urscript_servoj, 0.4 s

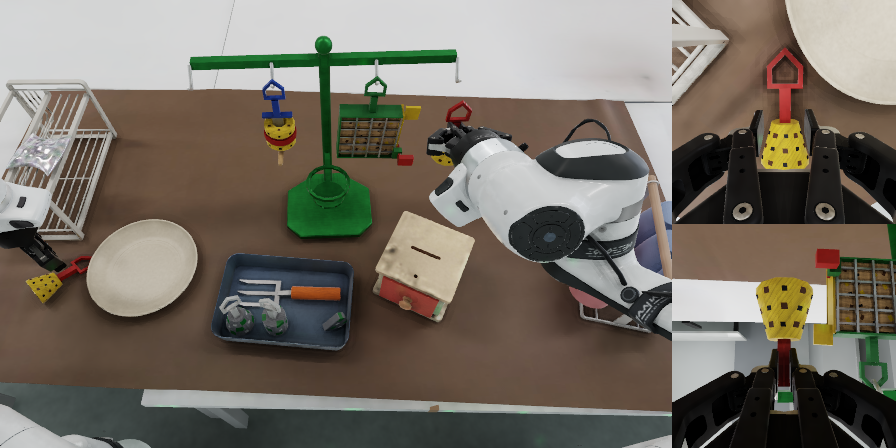R joints 18 -25 3 -143 -88 166 -82, 521 -185 302, 88 7 -47, -8 100 1, 13. L joints -28 -27 48 -151 25 130 45, 368 578 71, 0 0 -100, -65 -76 0, 38. Camera -14 -2 856, 52 2 -85, 3 -100 0
servoj([0.3079, -0.4287, 0.0519, -2.4985, -1.5316, 2.9006, -1.4388]) # right
rq_move(218) # right
servoj([-0.4870, -0.4714, 0.8365, -2.6347, 0.4438, 2.2697, 0.7817]) # left
rq_move(145) # left

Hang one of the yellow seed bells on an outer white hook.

servoj([0.2957, -0.3858, 0.0224, -2.4437, -1.5222, 2.9235, -1.4971]) # right
rq_move(255) # right
rq_move(144) # left
